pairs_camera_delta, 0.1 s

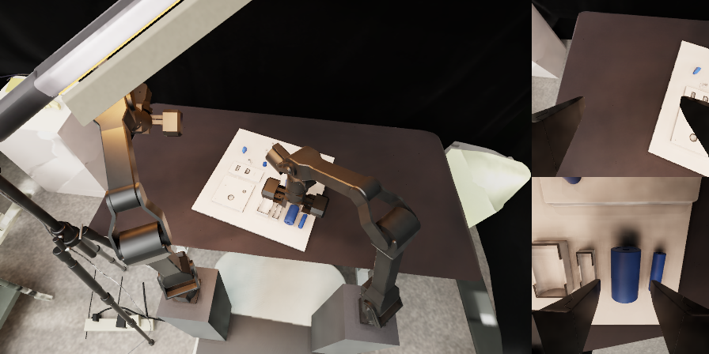R 82 96 883, 0 53 85, 92 32 -21, 45. L -296 -130 760, -3 -2 100, 100 1 3, 86. Camera 848, 3 -56 -83

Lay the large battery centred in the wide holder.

R: position x=-1 y=+2 z=+2 rotation rx=-0.1 ry=-0.1 rz=+0.0 grip=+1 | L: position x=+0 y=+0 z=+0 rotation rx=-0.1 ry=+0.0 rz=+0.0
